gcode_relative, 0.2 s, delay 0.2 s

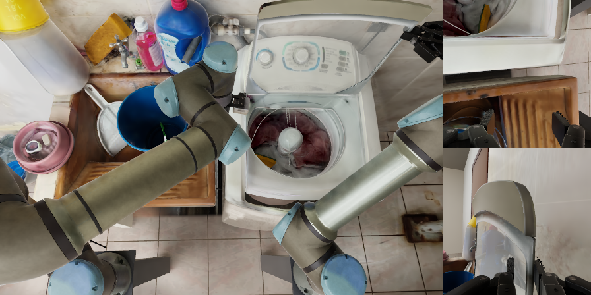R 645 -568 353, 42 91 2, 91 -42 4, 24. L 416 -11 188, -15 7 -99, -98 9 16, 66. Camera 73 -22 991, 34 -2 -94, -2 -100 1

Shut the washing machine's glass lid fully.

T1 G91 G1 X-32.4 Y1.4 Z-4.4 A-0.9 B-5.9 C3.1 S24.1
T2 G91 G1 X-7.2 Y39.7 Z7.7 A0.0 B0.0 C0.0 S87.6
